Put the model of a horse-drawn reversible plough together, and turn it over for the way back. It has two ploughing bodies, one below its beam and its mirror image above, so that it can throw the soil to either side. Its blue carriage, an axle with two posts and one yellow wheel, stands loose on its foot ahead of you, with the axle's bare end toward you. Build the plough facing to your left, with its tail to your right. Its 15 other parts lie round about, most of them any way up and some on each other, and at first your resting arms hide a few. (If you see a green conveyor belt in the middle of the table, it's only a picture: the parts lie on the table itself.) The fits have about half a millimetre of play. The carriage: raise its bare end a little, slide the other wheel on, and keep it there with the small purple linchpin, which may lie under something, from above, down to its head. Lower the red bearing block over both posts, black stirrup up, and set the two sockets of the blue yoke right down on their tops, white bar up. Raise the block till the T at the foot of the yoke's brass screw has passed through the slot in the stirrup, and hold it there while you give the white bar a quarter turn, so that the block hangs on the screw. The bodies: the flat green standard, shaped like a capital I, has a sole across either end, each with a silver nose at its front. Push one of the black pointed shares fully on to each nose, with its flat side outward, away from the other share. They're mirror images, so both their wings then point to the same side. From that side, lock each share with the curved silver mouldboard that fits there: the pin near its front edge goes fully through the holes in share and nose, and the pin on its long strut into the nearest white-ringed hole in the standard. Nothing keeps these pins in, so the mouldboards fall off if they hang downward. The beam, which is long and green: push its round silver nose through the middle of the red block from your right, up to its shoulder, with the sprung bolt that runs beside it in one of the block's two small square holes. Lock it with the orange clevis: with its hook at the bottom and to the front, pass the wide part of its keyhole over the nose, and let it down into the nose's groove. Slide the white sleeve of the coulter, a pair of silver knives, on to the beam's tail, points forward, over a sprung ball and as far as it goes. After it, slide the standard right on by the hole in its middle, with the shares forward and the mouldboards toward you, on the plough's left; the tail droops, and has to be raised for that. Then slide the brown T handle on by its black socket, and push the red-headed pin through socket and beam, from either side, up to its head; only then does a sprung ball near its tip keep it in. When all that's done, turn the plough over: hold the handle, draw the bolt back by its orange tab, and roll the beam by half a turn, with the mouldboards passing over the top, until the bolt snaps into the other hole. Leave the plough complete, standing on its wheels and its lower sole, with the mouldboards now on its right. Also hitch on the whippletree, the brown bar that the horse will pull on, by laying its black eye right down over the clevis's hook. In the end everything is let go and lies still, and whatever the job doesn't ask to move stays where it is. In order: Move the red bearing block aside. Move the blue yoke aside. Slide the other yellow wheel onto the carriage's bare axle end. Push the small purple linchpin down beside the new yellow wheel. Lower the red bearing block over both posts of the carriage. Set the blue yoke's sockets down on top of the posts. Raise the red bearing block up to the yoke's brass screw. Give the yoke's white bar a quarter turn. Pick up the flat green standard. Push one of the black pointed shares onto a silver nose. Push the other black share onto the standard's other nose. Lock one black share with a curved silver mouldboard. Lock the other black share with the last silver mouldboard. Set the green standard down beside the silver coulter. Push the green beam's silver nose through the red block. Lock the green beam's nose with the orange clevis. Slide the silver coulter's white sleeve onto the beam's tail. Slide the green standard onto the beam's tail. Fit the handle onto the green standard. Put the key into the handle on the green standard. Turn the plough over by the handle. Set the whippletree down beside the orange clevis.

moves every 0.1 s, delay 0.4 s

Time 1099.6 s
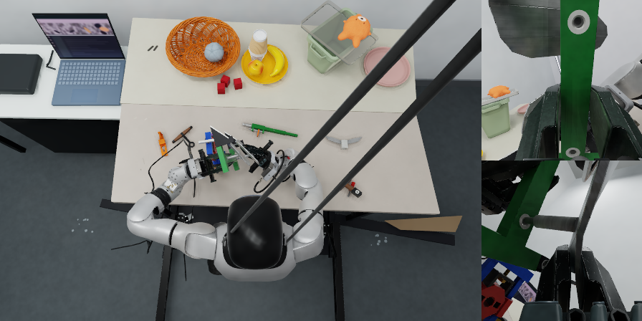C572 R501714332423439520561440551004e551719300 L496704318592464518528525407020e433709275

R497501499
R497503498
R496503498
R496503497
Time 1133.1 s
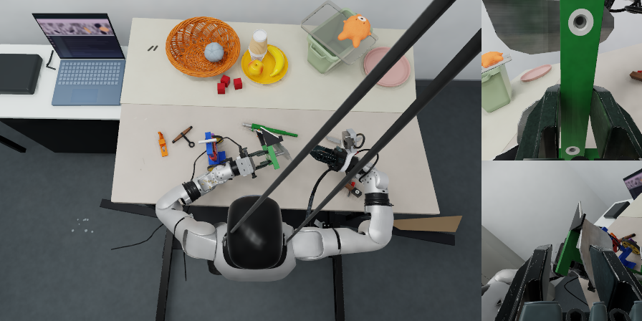C572 R548697322405485527507573568032e590701266 L531723327595491530531531410020e450726287

L501505498498503502490
L503500495
L503499495
L504499495
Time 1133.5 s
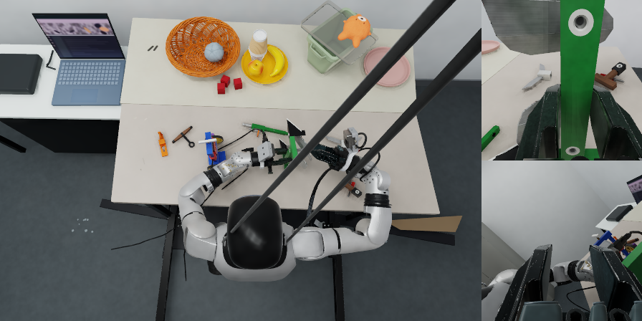C572 R548695322405483526507572569032e590704266 L546732330599501511511500401020e464727296

L503499496
L502499497
hold
hold
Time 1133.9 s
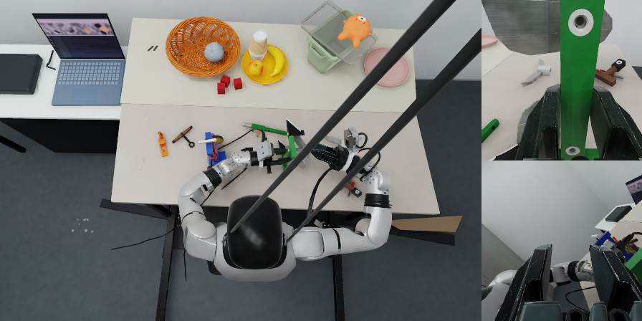C572 R548695322405483527507572569032e590704266 L545733330599502510510498401020e464727296

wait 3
R519505494504501498500
R538509488508501496500
R535512489521504491500
R520511493531505486500e498515494
R504510496538505483500
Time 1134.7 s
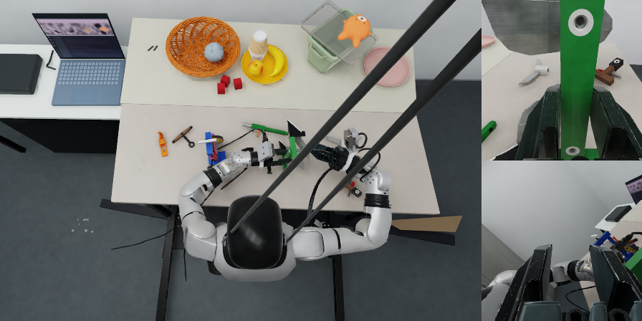C572 R548695322405483527507572569032e590704266 L546733329600503509509499400020e464727296

R498509498540505481500
R494509499540505480500
R493510499540505481500
R491510499540505481500
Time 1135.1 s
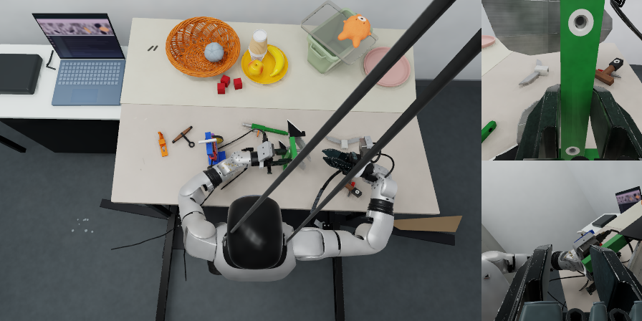C572 R559700320405485529517553583032e590707263 L546733329600503509509499400020e464727296

R490510500540505481500
R489509500540504480500
R488510500539504480500
R488511500539505480500
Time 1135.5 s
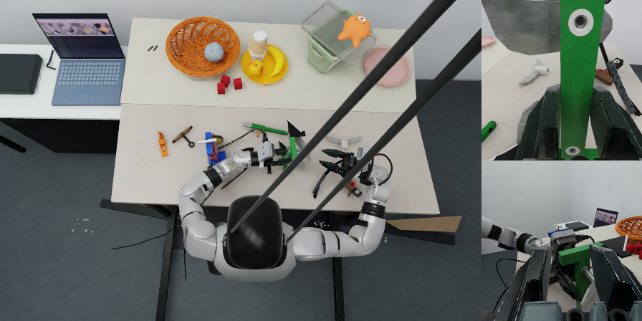C572 R558703320405490531530506595032e587715262 L546733329600503509509499400020e464727296

R488511500539505481500e494509505
R488510500540505481500e495506506
R487511501539504481500
R486511501539504482500
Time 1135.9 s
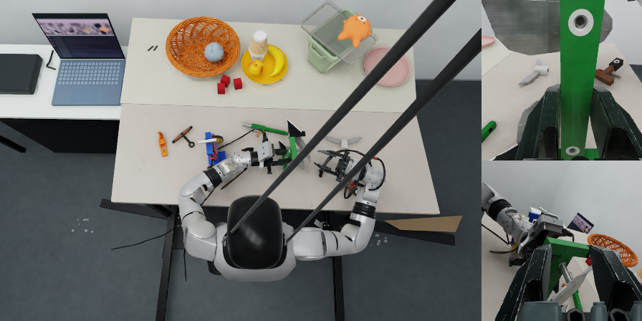C572 R555707321406494534533457584032e584722264 L546733329600503509509499400020e464727296

R487513501538504481500
R488513500538505480500e492507510
R488512500538505480500e493505510
R490509499525502486500
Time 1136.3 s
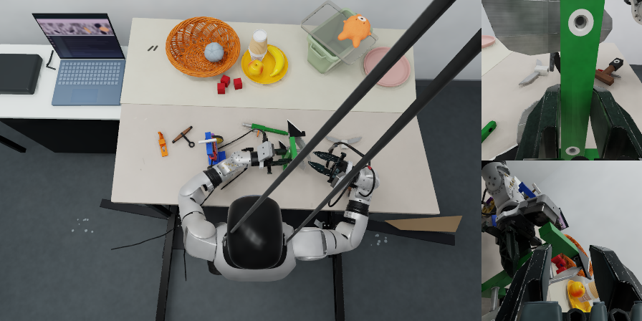C572 R552709321408496540526418551032e581726266 L546733329600503509509499400020e464727296

R492505498512499493500
R496502498503499498500
R496501499
R496501499
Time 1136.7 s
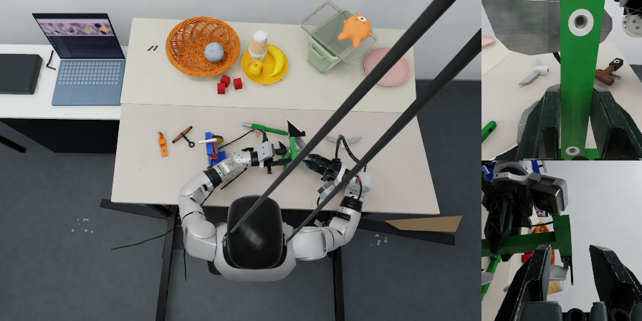C572 R549713322411496545509401509032e578729269 L546733329600503509509499400020e464727296

R496501499
R497501499
R497500499
hold
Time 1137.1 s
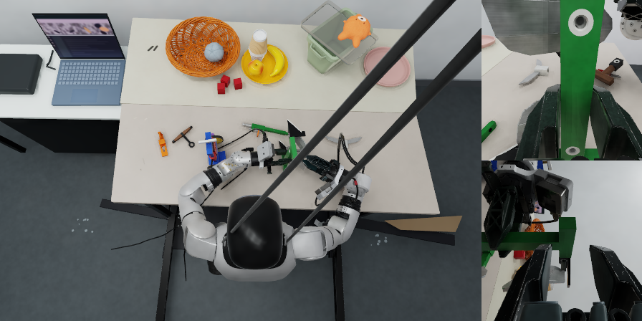C572 R548713322411496546506400502032e577729270 L546733329600503509509499400020e464727296

hold
hold
hold
R498501502500499499500
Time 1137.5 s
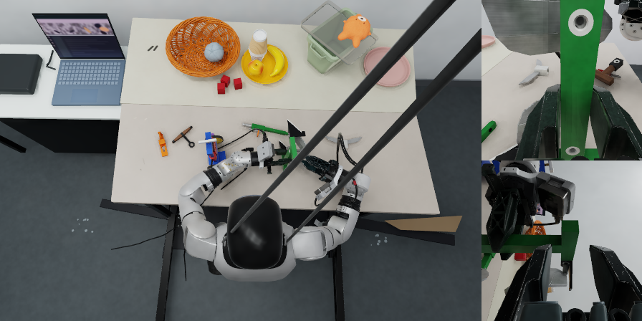C572 R548714321411496545505400502032e577729270 L546733329600503509509499400020e464727296

R495501503500498498500
R495502503499498498500
R494503503
R493503504e501498501
R492502504e501499502
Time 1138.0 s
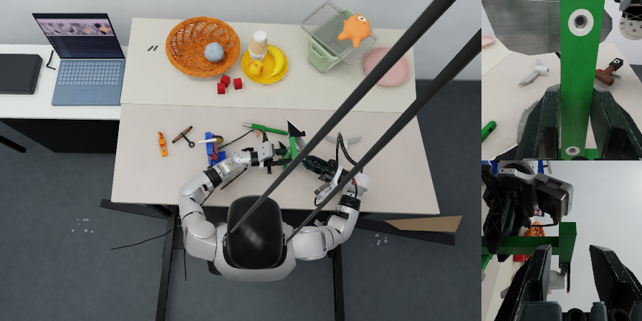C572 R547713322410496544505400501032e577729271 L546733329600503509509499400020e464727296

R493502504
R495501503
R495500503
R494500503
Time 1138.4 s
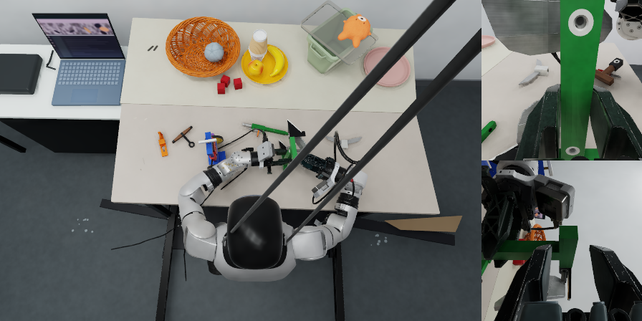C572 R545713323409497542504400502032e576729272 L546733329600503509509499400020e464727296

R493500504
R493499504
R496499503
R499499501500500500468
